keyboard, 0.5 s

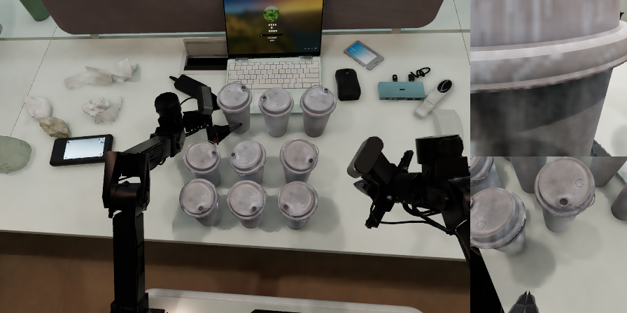R 171 703 285, -56 73 38, 57 2 82, 0. L -92 835 565, 99 4 14, 14 2 -99, 69. Camera 930, -10 88 46, 99 11 0

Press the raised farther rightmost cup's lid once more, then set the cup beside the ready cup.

R> d3 f4 s1 L> a1 f21 w4 q1 x18
